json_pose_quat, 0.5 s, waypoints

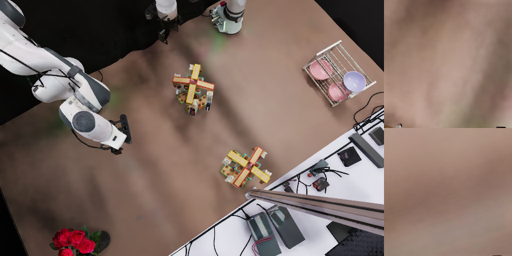R 390 -433 312, 0 0 -100, 96 -28 0, 87. L 49 57 309, -1 0 -100, -36 93 1, 88. Camera 724 -233 1329, -19 12 -97, 53 85 0
{"right": {"position": [0.390, -0.433, 0.312], "rotation": [0.002, 0.801, 0.598, -0.001], "gripper": 0.087}, "left": {"position": [0.049, 0.057, 0.309], "rotation": [0.006, 0.182, -0.983, -0.002], "gripper": 0.088}}

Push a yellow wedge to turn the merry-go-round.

{"right": {"position": [0.391, -0.433, 0.312], "rotation": [0.002, 0.801, 0.599, -0.001], "gripper": 0.088}, "left": {"position": [0.050, 0.060, 0.310], "rotation": [-0.001, 0.184, -0.983, -0.001]}}
